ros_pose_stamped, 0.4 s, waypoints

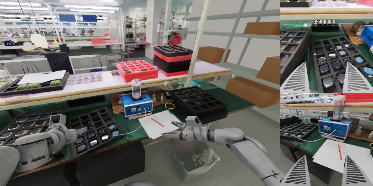R 401 -160 102, 59 66 -46, 75 -66 0, 119. L 321 393 164, 73 22 -64, 29 -96 0, 119. Base. Camera -115 26 671, 86 0 -51, 0 -100 0
right_pose: {position: {x: 0.4005, y: -0.1600, z: 0.1018}, orientation: {x: -0.778, y: -0.351, z: -0.475, w: 0.213}}
right_gripper: {position: 0.1187}
left_pose: {position: {x: 0.3206, y: 0.3928, z: 0.1640}, orientation: {x: -0.896, y: -0.136, z: -0.418, w: 0.061}}
left_gripper: {position: 0.1188}
base: {forward: 0.0000, left: 0.0000, turn_left: 0.000}

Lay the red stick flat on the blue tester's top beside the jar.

right_pose: {position: {x: 0.4005, y: -0.1600, z: 0.1016}, orientation: {x: -0.779, y: -0.350, z: -0.475, w: 0.212}}
left_pose: {position: {x: 0.3206, y: 0.3929, z: 0.1640}, orientation: {x: -0.896, y: -0.135, z: -0.418, w: 0.061}}
base: {forward: 0.0186, left: 0.0064, turn_left: -0.018}
